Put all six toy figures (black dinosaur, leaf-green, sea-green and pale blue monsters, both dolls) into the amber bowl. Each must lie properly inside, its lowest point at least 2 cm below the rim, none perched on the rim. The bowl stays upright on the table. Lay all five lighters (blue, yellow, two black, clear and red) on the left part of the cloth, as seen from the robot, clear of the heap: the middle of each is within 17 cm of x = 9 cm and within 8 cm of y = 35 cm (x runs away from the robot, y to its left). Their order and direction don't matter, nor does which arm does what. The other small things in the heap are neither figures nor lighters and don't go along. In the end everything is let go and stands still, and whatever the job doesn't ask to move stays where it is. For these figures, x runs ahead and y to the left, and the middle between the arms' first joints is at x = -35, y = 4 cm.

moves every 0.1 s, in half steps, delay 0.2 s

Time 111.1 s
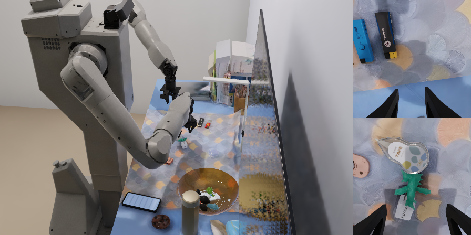C534 R512815665496600508585499553071e474763561 L493805727500600500406500534031e434699803

R490540503e494506505
R490536505e499504506
R494526503
R498520502
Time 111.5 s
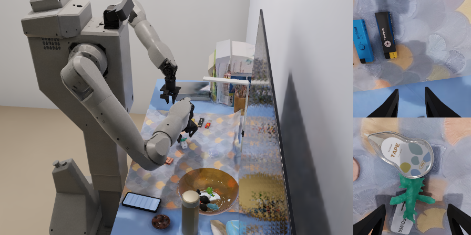C534 R511823664496600508584500554072e472764560 L493805727500600500406500534031e434699803

R499514506
R497512506
R493508507500498502460
R492504505500498502460
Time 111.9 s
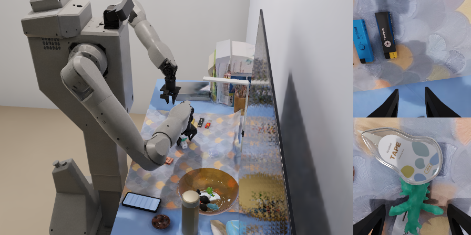C534 R511827664496600507585500553072e472764560 L493805727500600500406500534031e434699803

R495502507500500502460
R496502504500500500460
R496502504500500500460
R496500504500500502460
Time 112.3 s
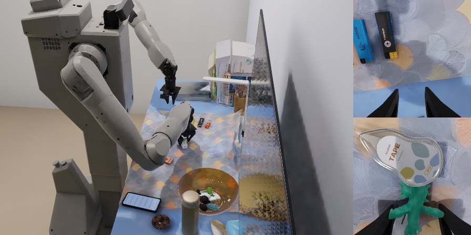C534 R511827664496600507584500554051e472765561 L493805727500600500406500534031e434699803

R496490504
R496480502
R500460500
R502444500
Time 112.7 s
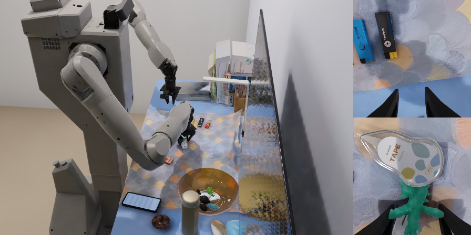C534 R511827664495600507584501554051e472765561 L493805727500600500406500534031e434699803

R508440499
R512448497
R506474495
R504492496
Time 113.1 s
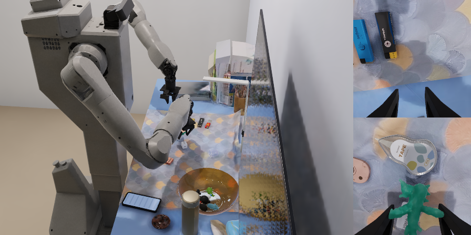C534 R510818666494600507584501554051e474762561 L493805727500600500406500534031e434699803

hold
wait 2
R506496483500496498490
R511492471500492496490
R523484445497486494490
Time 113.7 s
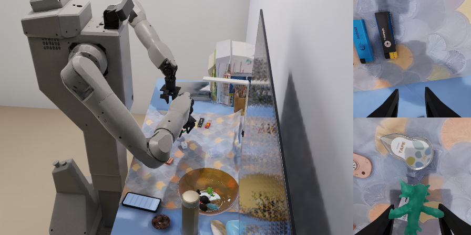C534 R511815665495600507584501554051e476761559 L493805727500600500406500534031e434699803

R533478426495482492490
R544470401495476490490e515436416
R550466382495470490490e510424402
R561462367495468486490
